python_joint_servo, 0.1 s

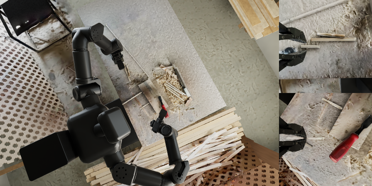R joints -80 -43 107 -110 -132 49 -56, 294 -136 55, 0 0 -100, 60 -80 0, 6. L joints 35 122 -24 -114 26 8 -18, 249 481 46, 0 0 -100, -100 6 0, 24. Camera 211 -18 1404, 6 13 -99, 91 -42 0
right.servo_j([-1.389, -0.743, 1.864, -1.920, -2.307, 0.853, -0.978])
right.gripper.move(0.006)
left.servo_j([0.614, 2.136, -0.411, -1.995, 0.461, 0.148, -0.317])
left.gripper.move(0.024)

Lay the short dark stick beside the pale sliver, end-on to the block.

right.servo_j([-1.375, -0.753, 1.835, -1.924, -2.314, 0.870, -0.996])
right.gripper.move(0.000)
left.servo_j([0.622, 2.129, -0.408, -1.978, 0.454, 0.138, -0.320])
left.gripper.move(0.025)
